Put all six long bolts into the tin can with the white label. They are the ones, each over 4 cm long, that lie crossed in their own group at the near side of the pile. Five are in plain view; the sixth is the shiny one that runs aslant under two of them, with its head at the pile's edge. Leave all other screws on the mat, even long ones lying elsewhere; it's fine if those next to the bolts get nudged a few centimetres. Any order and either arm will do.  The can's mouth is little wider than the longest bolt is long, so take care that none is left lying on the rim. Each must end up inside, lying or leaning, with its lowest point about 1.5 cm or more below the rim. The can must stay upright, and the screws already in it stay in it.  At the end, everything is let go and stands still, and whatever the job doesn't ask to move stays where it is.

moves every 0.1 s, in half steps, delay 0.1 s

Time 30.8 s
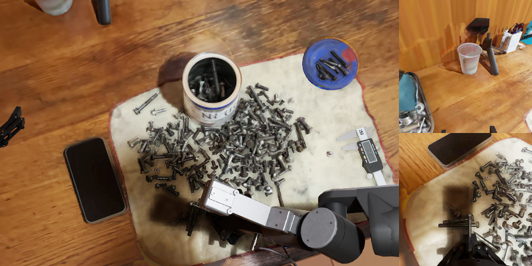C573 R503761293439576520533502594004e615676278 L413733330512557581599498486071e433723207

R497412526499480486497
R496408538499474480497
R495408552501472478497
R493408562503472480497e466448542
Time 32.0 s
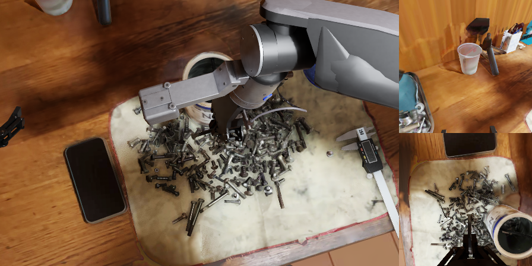C573 R503720324481598493474502596004e587638297 L413733330512557581599498486071e433723207

R499474558507484484497
R499484558509484486497
R502490568509480482497
R499492558507484486497
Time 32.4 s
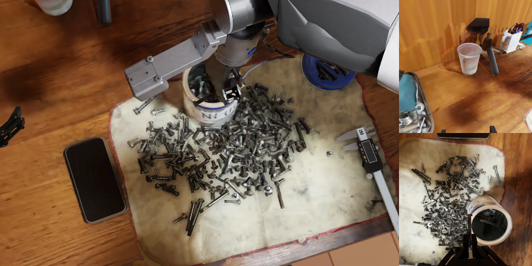C573 R504716337495600496460501592004e574632298 L413733330512557581599498486071e433723207

R497512550505488490497
R501534554505490490497e444508505
R500556532502494494497e460516506
R499562512
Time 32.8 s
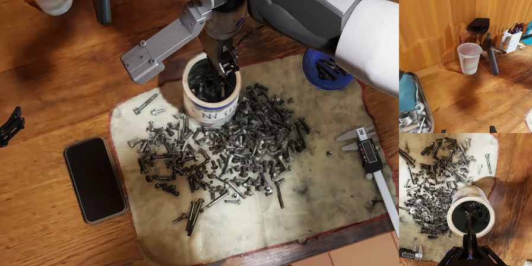C573 R503722347501600500453500588004e565633300 L413733330512557581599498486071e433723207

R500566496
R500560496
R500538498
R498530498
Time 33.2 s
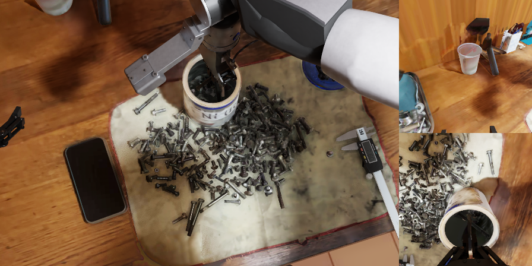C573 R504733346501600499453501588004e562639301 L413733330512557581599498486071e433723207

R498530500
R498532496
R498520498
R496516498
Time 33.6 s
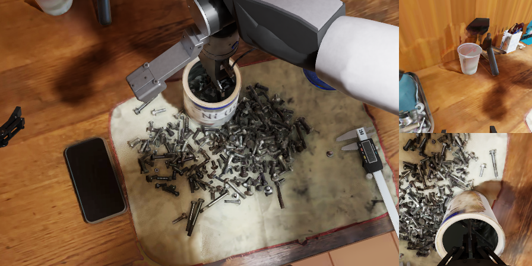C573 R503739346501600499453501588004e562642302 L413733330512557581599498486071e433723207

R496514500
R496514498
R496512500
R496512500
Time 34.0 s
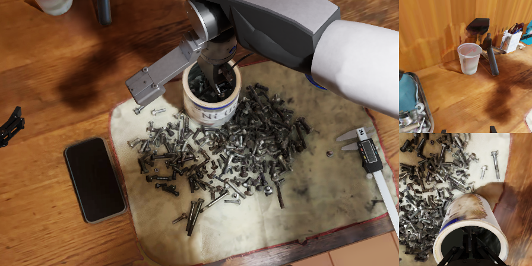C573 R502742346501600499453501588004e561643302 L413733330512557581599498486071e433723207

R498512500
R498510500
R498504500
hold
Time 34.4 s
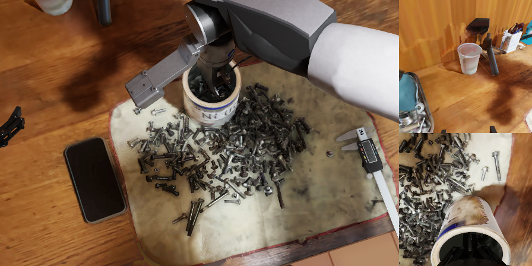C573 R502744346501600499453501588004e560645302 L413733330512557581599498486071e433723207

hold
hold
R500498502500500500514
R500498502500500500509
R500498500500500500505
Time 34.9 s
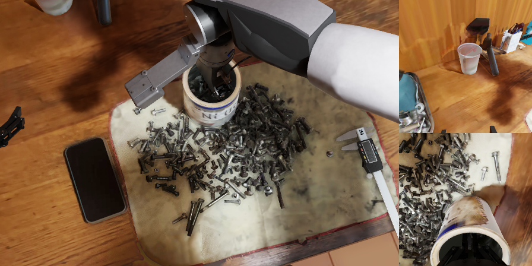C573 R502744346501600499453501588013e560645302 L413733330512557581599498486071e433723207

hold
hold
hold
R500462498
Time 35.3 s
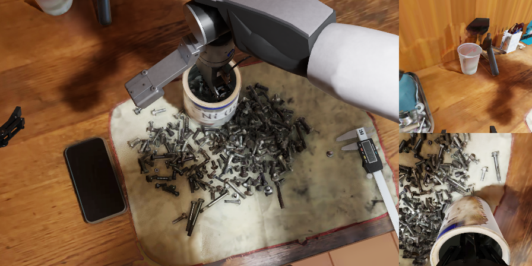C573 R502744346501600499453501588013e561643302 L413733330512557581599498486071e433723207

R500424500
R499404488497498512500
R502404470493496520500
R511442451489496521500
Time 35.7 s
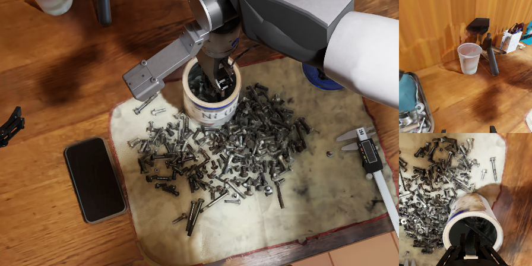C573 R503728342495600496451501587013e568637300 L413733330512557581599498486071e433723207

R511480439489494523500
R516500431487494521500
R514510433487494521500
R512520433487494521500
